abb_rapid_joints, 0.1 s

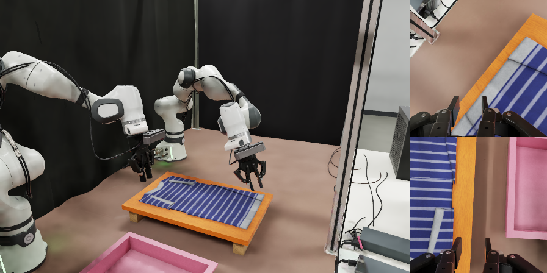R joints -7 -35 61 -144 21 129 34, 291 -182 241, 24 -8 -97, 2 -100 9, 35. L joints -25 42 -17 -82 33 145 -7, 666 35 179, 42 -15 -89, -74 -63 -24, 34. Camera 948 -1052 768, -40 86 -32, 91 42 0
T_ROB_R: MoveAbsJ [-7.4,-35.2,61.3,-143.7,20.8,128.7,34.4], vmax, fine, tool0;
T_ROB_R: g_MoveTo 34.7;
T_ROB_L: MoveAbsJ [-25.4,41.9,-17.2,-82.2,33.4,144.8,-7.1], vmax, fine, tool0;
T_ROB_L: g_MoveTo 34.3;

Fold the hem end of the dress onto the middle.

T_ROB_R: MoveAbsJ [0.5,-37.4,48.8,-151.9,27.1,129.4,24.5], vmax, fine, tool0;
T_ROB_R: g_MoveTo 34.0;
T_ROB_L: MoveAbsJ [-16.6,42.4,-25.9,-85.7,28.7,149.6,11.4], vmax, fine, tool0;
